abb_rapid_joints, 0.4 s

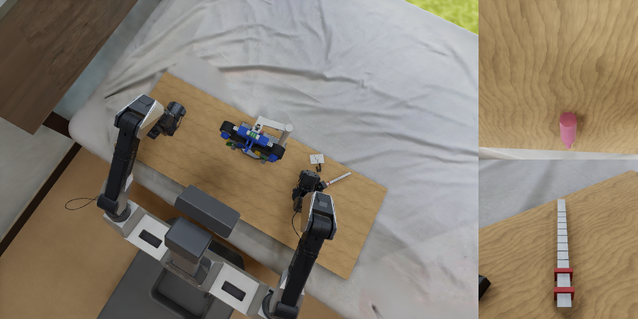R joints 13 133 -57 -37 -34 36, 457 -307 44, 57 -39 -72, -56 -83 0, 31. L joints 3 128 -62 9 44 86, 328 468 72, -6 71 -70, -100 -10 -1, 30. Camera 148 -81 1229, 20 11 -97, 49 -87 0
T_ROB_R: MoveAbsJ [13.4,133.4,-57.5,-37.1,-33.7,35.8], vmax, fine, tool0;
T_ROB_R: g_MoveTo 31.3;
T_ROB_L: MoveAbsJ [3.5,127.9,-62.1,9.3,44.1,86.0], vmax, fine, tool0;
T_ROB_L: g_MoveTo 30.4;

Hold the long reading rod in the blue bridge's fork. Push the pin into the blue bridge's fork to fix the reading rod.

T_ROB_R: MoveAbsJ [8.1,134.8,-68.7,-29.3,-30.6,32.8], vmax, fine, tool0;
T_ROB_R: g_MoveTo 30.4;
T_ROB_L: MoveAbsJ [6.1,132.9,-61.9,3.0,43.2,88.1], vmax, fine, tool0;
T_ROB_L: g_MoveTo 29.8;
